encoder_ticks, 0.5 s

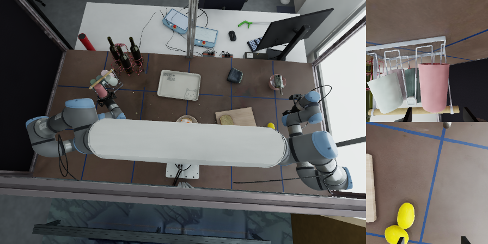R joints 85 -106 107 -92 132 -7, 362 -799 194, -10 -4 -99, 20 -98 2, 88. L joints -27 -78 -105 -92 -37 58, 486 693 149, 72 66 -21, -66 75 8, 87. Camera -143 13 1584, 28 1 -96, 5 -100 1
3010,842,3271,1002,3546,1969,88,1737,1161,851,1002,1628,2708,87

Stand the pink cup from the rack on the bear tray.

3010,842,3271,1002,3546,1969,88,1720,1134,928,930,1626,2736,80
